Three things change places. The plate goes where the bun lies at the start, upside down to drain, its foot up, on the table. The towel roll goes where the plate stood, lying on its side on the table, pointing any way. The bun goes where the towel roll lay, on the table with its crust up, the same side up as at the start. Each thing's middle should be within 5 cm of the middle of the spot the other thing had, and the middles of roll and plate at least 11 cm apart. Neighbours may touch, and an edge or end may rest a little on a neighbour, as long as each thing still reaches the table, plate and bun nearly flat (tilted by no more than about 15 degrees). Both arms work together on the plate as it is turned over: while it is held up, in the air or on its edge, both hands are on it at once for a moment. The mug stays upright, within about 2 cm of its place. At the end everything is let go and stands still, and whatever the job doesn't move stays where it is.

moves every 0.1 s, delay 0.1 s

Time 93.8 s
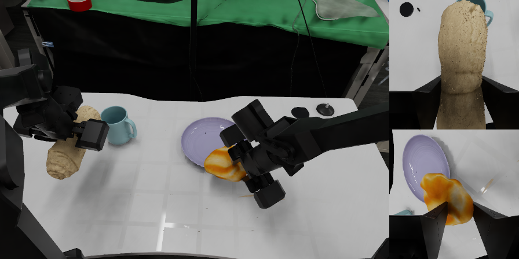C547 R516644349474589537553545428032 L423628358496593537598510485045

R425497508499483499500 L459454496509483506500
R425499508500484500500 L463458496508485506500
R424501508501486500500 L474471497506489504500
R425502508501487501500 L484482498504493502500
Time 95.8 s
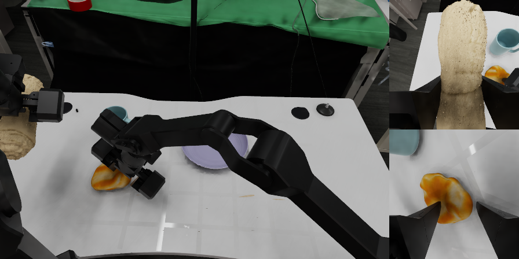C547 R451661355464591522578542454055 L406610356479587545598519510045

hold
R502492498
R504484497
R512468495
R520457494500501501500
R538465497502504503500
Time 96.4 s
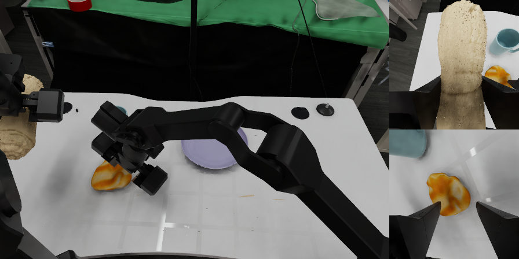C547 R457647353463590523577543454055 L406610356479587545598519510045

R553480501503507504500
R565495506504509504500 L507504500501502500500
R570499508504510505500 L514508501500504500500
R572504508505512506495 L530518503500509500500
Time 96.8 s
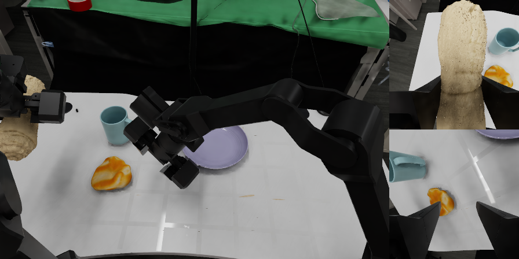C547 R479644355461587531569549448055 L408612357480587545598519507045

R572507507505513506495 L543524503500512500500
R571512507505514505492 L553532504500516500500
R570514507505514504495 L558534505500518500500
R566515508505515504490 L556533504500518500500
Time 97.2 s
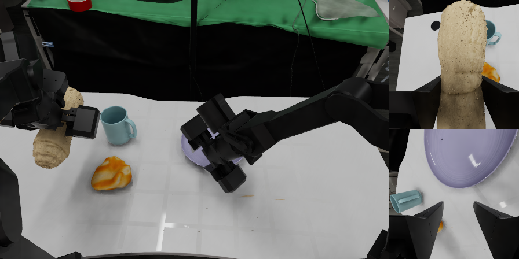C547 R508648359463582544555558439040 L428623359489587549597519487045

R561515506505515504500 L551530503500516500500
R543511504504511503495 L535521502500511500500
R528507503502507501500 L523514502500507500500
R511502501501503500500 L509506501
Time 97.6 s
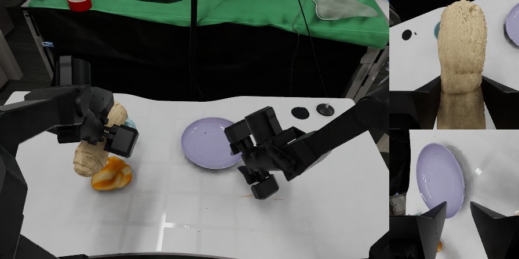C547 R527652361468578554542563435032 L444632361498587550593519470045

R503500500 L502502500
hold
hold
hold
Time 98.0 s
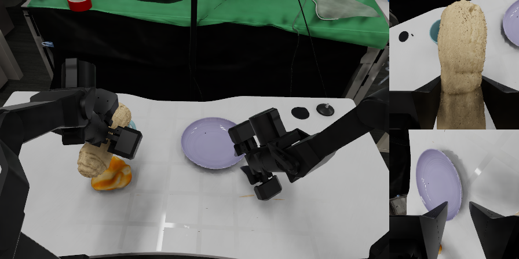C547 R527652361468578554542563435033 L444632361498587550593519470045

hold
R500505503
R498511505501500501500
R496516509
R494519511
R493515513
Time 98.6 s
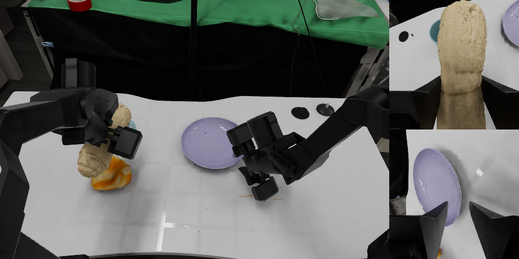C547 R526658364468577555541564435033 L444632361498587550593519470045

R493510513
R494507511
R494505510
R498505504500500500494
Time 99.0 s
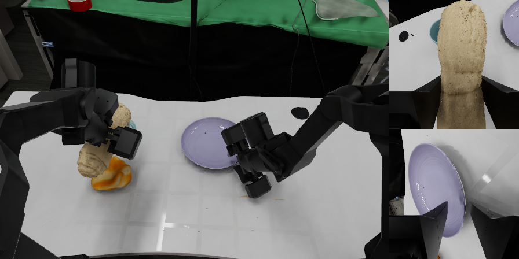C547 R523662368468577555541564435033 L444632361498587550593519470045

R500506498500500500494
R503507494500500500483
R503507493500500500489
R503505495500500500482
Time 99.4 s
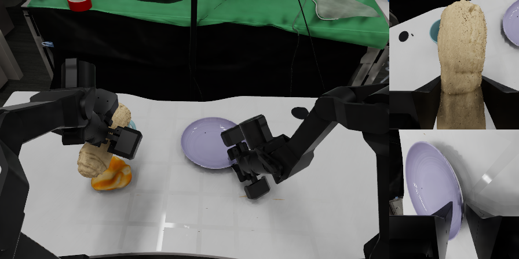C547 R524664367467577555541564435009 L444632361498587550593519470045

R501502498500499500491
R501501499499500500495
R500501499499500500495
R500502499499500500495
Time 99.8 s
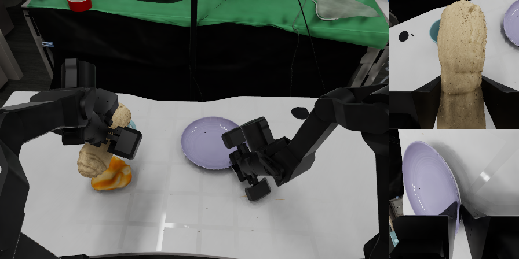C547 R524664367467576556541565436005 L444632361498587550593519470045

hold
hold
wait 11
R500492499
R500482499
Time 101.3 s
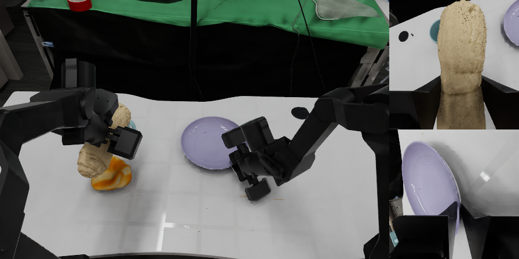C547 R524662366467577555541564435005 L444632361498587550593519470045

R508467500502499498495 L509502503500502500500
R516456503504497496495 L518503506499505499500
R538457504509494490495 L538507514497510498500
R555463505512493485495 L552510520496512497500
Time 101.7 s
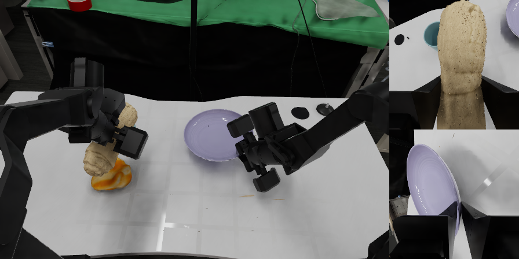C547 R534647368471575559550564442005 L454634365504588548590517461045

R566467506514493481495 L565513523495514496500
R567467506513493480495 L567513524494514496500
R567467505512494478495 L569513526493513496500
R567467505511495477495 L570513525493511497500
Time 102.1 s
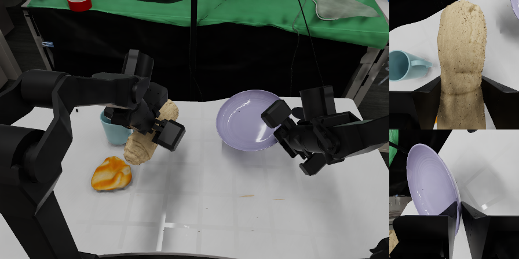C547 R561635370485571569572556459005 L481640375517591538582508444045

R566466505509495476495 L569516525492509498500
R567466505508495476495 L568519524492509499500
R552469505507492475495 L557531521490508501500
R537473505506488474495 L546542516488507504500
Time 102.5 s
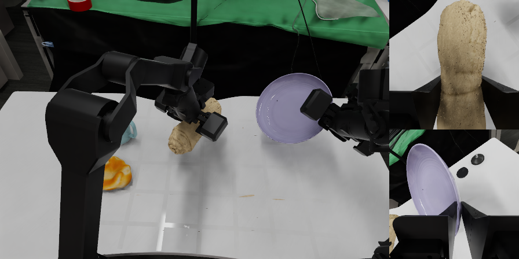C547 R583624372499566575590533472005 L506651385521595524575500434045

R517481503504486477495 L526545509491504504500
R507485503504486481495 L512541504496502502500
R496489502503486485495 L503530501
R493490502503486485495 L500520501
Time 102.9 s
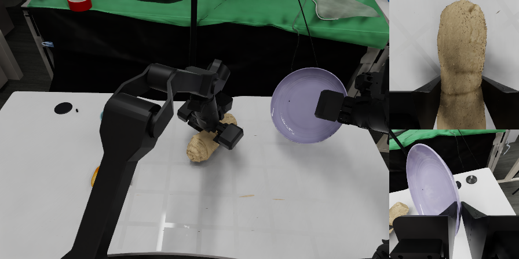C547 R586620373499562578599510493005 L511665386518597517573498432045

R491491502503486485495 L499508501500499500514
R488493501503485486495 L500503500500500500512
R486493501504485486495 L499502499500500500535
R484494501504485486495 L500502499500500500525
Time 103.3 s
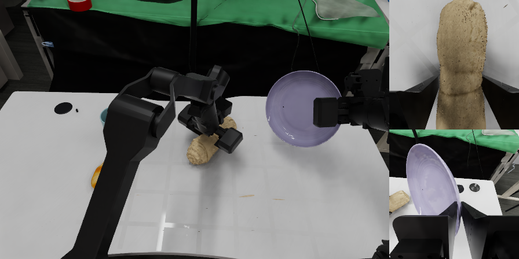C547 R581618373494559580599491514005 L511667386519597518573498432079

R483494501504485486495 L498493497500500500516
R482494501504485487495 L497485496
R483494501504486487495 L494468491501500499500
R483494500505486486495 L491454487503499497500
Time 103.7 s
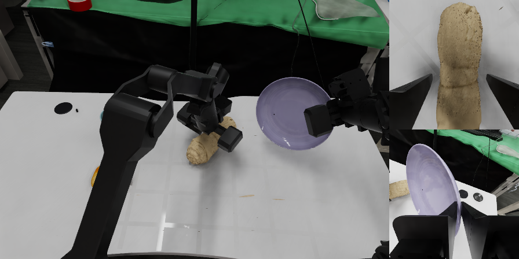C547 R575617373487557581590473533005 L509658384519596519574498432085

R483494500505485486495 L495453478513500488494
R482494501505485486495 L498458472522500480494
R482494501506485486495 L501463468526501476488
R482494501506486486495 L502463468527502475488
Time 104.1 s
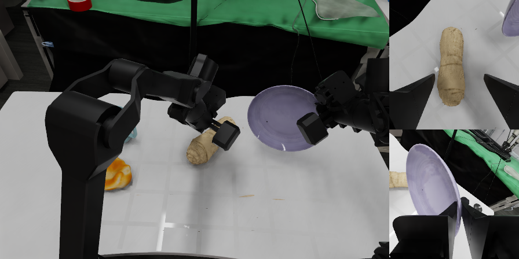C547 R569616373481555582576456547005 L509642375539582542573500432072

R483495501506486487495 L502464469526504476488
R482494501506486487495 L502466469525505477491
R483493501507486486495 L504475479519504482494
R483495500507486486495 L507484489514503487496
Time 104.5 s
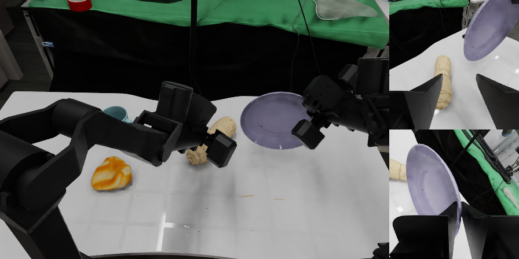C547 R562614373474552581556440557005 L512628366562548562570502429055

R485494501507488488495 L510496501507501494494
R486496500506489490495 L511503508503500498500
R492497500504494495495 L507504507
R497498500502498498495 L502502502
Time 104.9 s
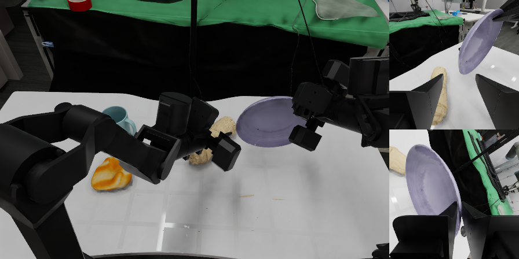C547 R557613372468549581538429559005 L515628367565541564569504428050

hold
hold
R500498501
hold
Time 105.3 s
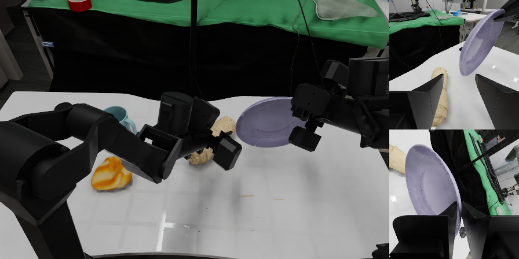C547 R558613373469549581539429558005 L516628367565541564569504428049

hold
L508502505502501503500
L515502511505502505500
L522504517506502505495
L525506521506502504495
L522507520504501502494
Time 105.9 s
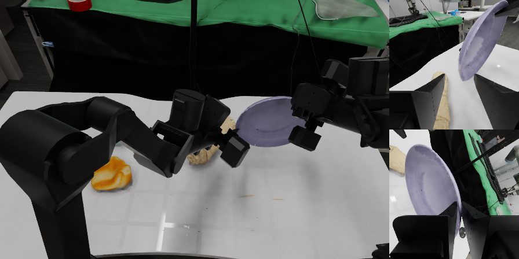C547 R558613373469549581539429558005 L523630373564541565567512427043

L516507517
L508504509500500500460
L503500503500500500463
L501499500500500500475
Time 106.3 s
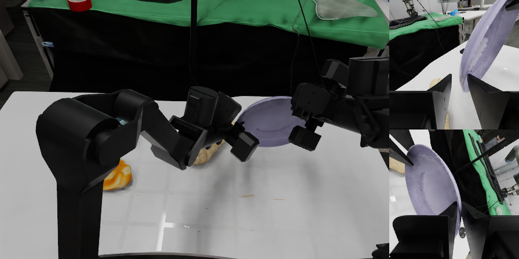C547 R558613373468549581539429558005 L527632378564541565566514426006

L500500500500500500494
L500499500500500500494
L500499500500500500494
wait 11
R500499497504500500495 L500500500505500500494
R500499495508500500495 L500499500509500500494
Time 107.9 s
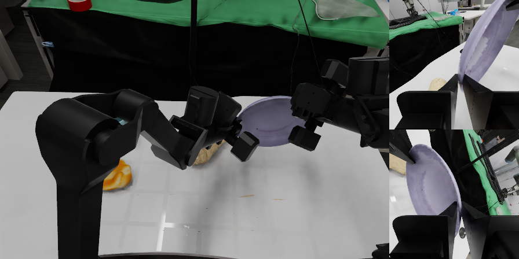C547 R557613372468546583539427556005 L527632378564538567566516427006

R499500491515500499495 L500499500515500500494
R499500488520500499495 L501498499519500499494
R500500489517500499495 L500499499517500499494
R500501492512500499495 L500499499513500499494
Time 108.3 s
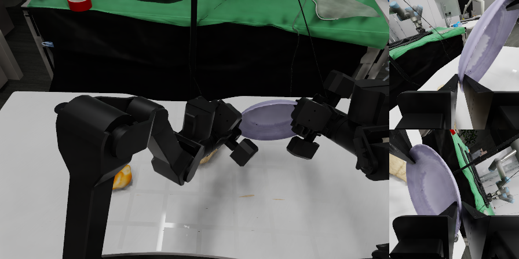C547 R557613369468528591539417539005 L527630378564523573567531432006

R500501496506500500495 L500501500506500500524
L500500500502500500524
L501500500500501500521
hold
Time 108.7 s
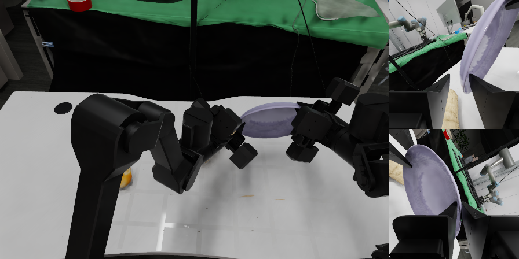C547 R557613368468523592538414535005 L527630378564519574566535433030

hold
hold
L495498495500500500505
L490497490500500501505
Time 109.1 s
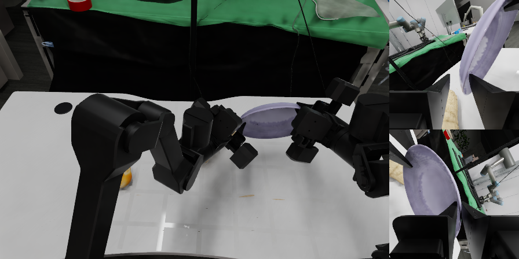C547 R557613368468523592538415535005 L527630377565519574566534433031

R494504499500498494495 L480492480499499501517
R487508498500495488495 L472487473499498500513
R475518496499490477495 L457483474491493499516
R467523495500487469495 L446481478484488499508
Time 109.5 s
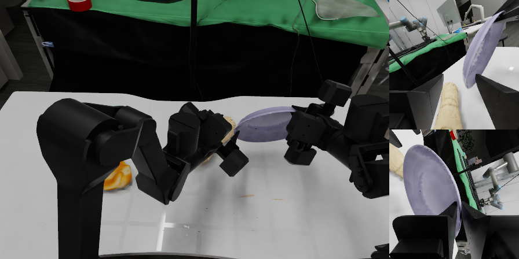C547 R553617367465528589522410537005 L516624368562521576568533435053

R474522496500489473495 L440478480481483499514
R484518498500493483495 L438479481480481499508
R494514500500497494495 L438479482481479498514
R498514500 L438479482481478497508
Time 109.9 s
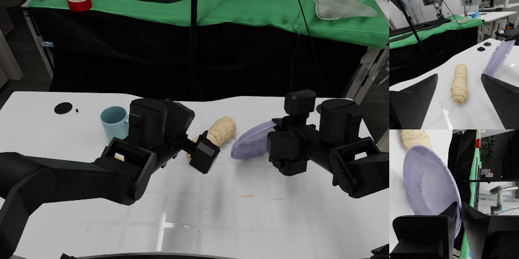C547 R545624366463536586492407536005 L488616359539545580587512452074

R503511493498501497514 L445480483483479497512
R505508486496501495500 L450481485486479497505
R508509478494501492517 L466487489490485498506
R510505476494501491500 L478491493494490499500
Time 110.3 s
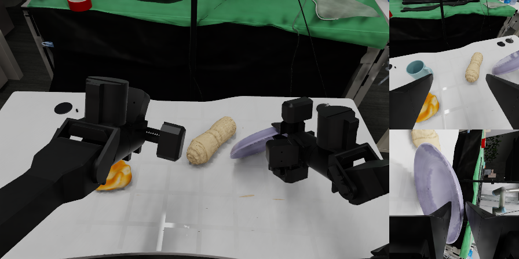C547 R547627361466542584487409540021 L471610353520558579596502473084

R508511476491500492516 L491497497497496500500
R508516478488500494516 L497498499
R507519480487500496520
R506522482487500496512
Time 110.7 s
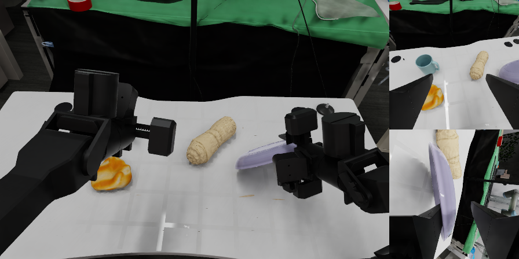C547 R551632351471557577478418553045 L469609352519560578597502476084

R505524485488500496520
R505525486488500496512
R505530486488500496510
R505534486487500496500
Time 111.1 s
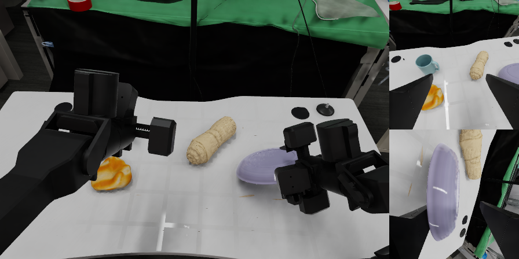C547 R553641345475571566473429565066 L469609352519560578597502476084

R504534487491500497500
R504532489495500498500
R503527492
R502521494
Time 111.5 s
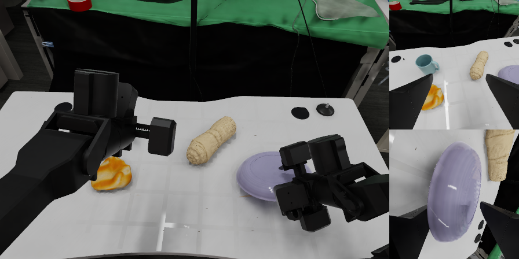C547 R555654341477577560471436571068 L469609352519560578597502476084

R501516496
R501515497
R501509498
R501503499
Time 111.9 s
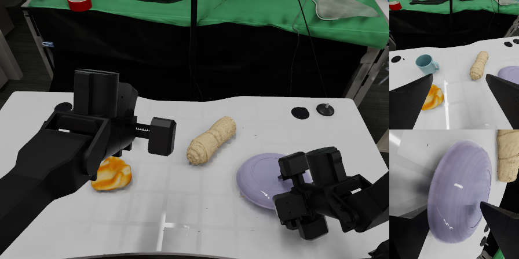C547 R555659340477577560471436571068 L469609352519560578597502476084

hold
hold
hold
R502501495498500499500
R503501491496500499500
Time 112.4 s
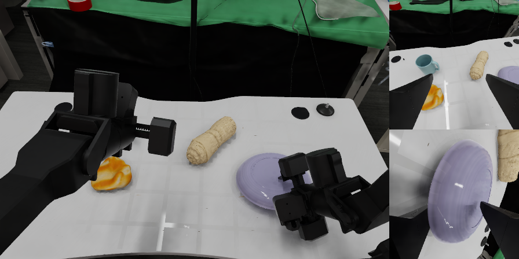C547 R556659339478578558471437572068 L469609352519560578597502476084

R505502487495500498500
R505502485494500498500
R504495487495500498500
R504488489496500499500
